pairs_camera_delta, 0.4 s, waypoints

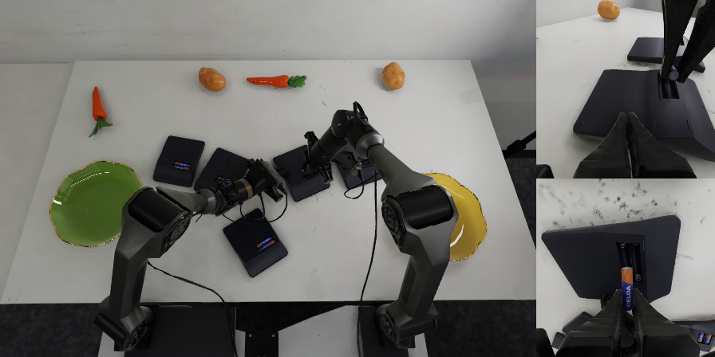R 108 -26 879, -32 42 85, 31 89 -32, 9. L 42 -21 917, 75 -35 56, 59 73 -33, 0. Camera 857, 0 -41 -91

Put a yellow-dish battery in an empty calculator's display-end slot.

R: position x=+8 y=+5 z=+6 rotation rx=-0.1 ry=-1.3 rz=+2.1 grip=-9 | L: position x=-6 y=+10 z=+14 rotation rx=-1.8 ry=-2.4 rz=+0.9
